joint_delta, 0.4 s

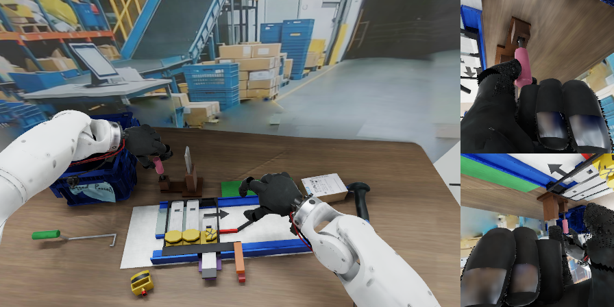R joints -90 -61 67 -100 -61 -15 0, 438 -59 145, 5 74 -67, -96 -16 -24, 35, tips -18 -118 192, -14 -170 192, -19 -128 102, 4 -122 105, 16 -120 95. L joints 30 -58 -26 -39 58 -50 6, 598 194 133, -13 -23 -96, 82 -57 2, 18, tips -14 119 192, -17 153 195, -21 118 118, -1 113 120, 10 115 110. Camera 85 -14 684, 70 -1 -71, -2 -100 -1

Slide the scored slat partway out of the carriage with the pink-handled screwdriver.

R500500500500500500500502t500500500i500501500 L501461525581554503585482t500500500i500500500r500500500
